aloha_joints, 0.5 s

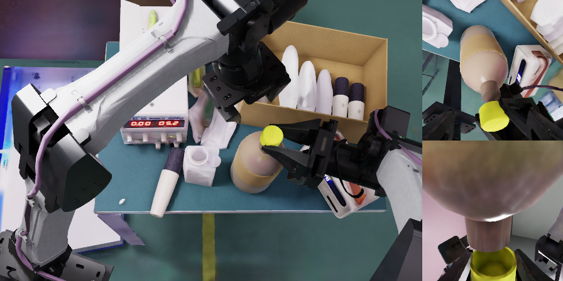R joints -1 101 60 -49 -86 90, 296 -69 206, 2 100 -7, -100 2 0, 32. L joints -31 114 121 -88 16 -81, 320 -18 246, -1 -32 -95, 75 -63 20, 57. Camera 4 0 863, 36 4 -93, 31 -95 8
[-0.545, 1.993, 2.119, -1.530, 0.281, -1.421, 0.64, -0.018, 1.755, 1.040, -0.857, -1.494, 1.568, 0.36]

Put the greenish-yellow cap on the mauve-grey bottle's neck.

[-0.545, 1.993, 2.119, -1.530, 0.281, -1.421, 0.63, -0.020, 1.823, 1.000, -0.772, -1.493, 1.549, 0.00]
